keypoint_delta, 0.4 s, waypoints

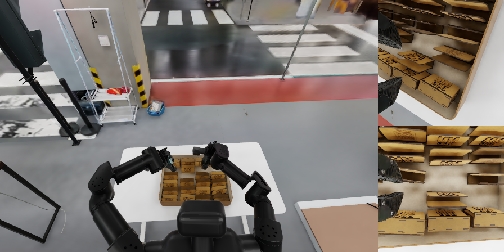R 88 1111 663, -27 96 7, -1 -7 100, 16. L -104 1052 641, 31 90 31, -36 -19 91, 49. Camera 1249, -1 72 69, 100 1 0

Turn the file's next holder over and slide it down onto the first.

R413522452478490489476494481 L435498479547478507585440516
